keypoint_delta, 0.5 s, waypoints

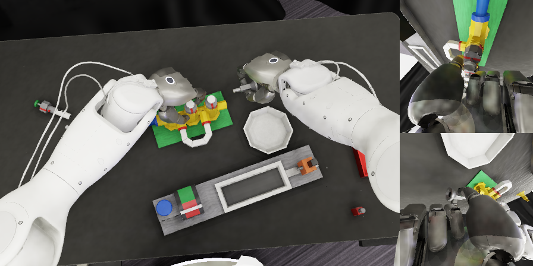R 114 902 344, -25 97 -6, 20 -1 -98, 9, tips -44 -90 193, -43 -106 194, -28 -76 99, -8 -78 92, 10 -84 81. L -24 885 283, 16 98 -8, 51 -1 86, 30, tips -44 81 199, -43 121 200, -19 77 101, 2 79 94, 19 86 84. Camera 956, 0 97 25, 100 0 0

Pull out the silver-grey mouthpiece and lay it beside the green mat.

R473527544526505501519505518t500500500 L500500500484500475514500526t500500500
